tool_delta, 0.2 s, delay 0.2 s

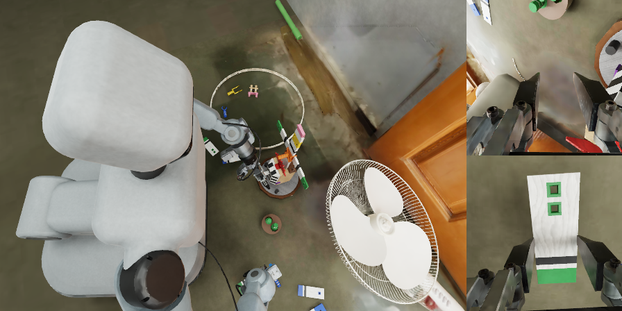R 71 1223 -71, -5 100 -3, 51 -1 -86, 41. L 144 1084 308, 50 71 -49, -11 62 78, 31. Camera 1290, 0 93 38, 100 0 0

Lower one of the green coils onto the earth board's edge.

R500500500500500500459 L520482548479517521501
